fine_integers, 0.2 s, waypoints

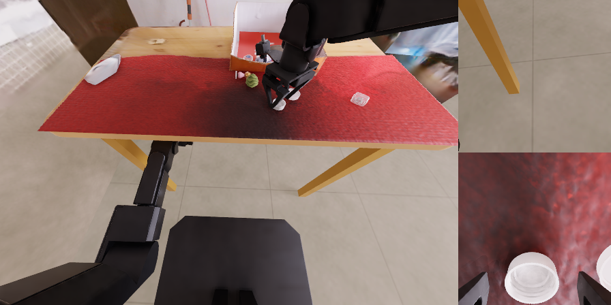R 541 -100 24, 1 0 -100, 64 -77 0, 58. L 618 257 -210, 87 6 -50, -2 -99 -15, 99. Base. Camera 219 23 286, 50 2 -86, 4 -100 0
54111,-10039,2358,-29524,-10712,-147,5792,61751,25736,-20959,-26150,1336,-15082,9911,0,0,0

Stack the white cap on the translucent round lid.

54159,-10043,2218,-29523,-10713,-140,5980,61754,25737,-20956,-26150,1335,-15083,9911,0,0,0
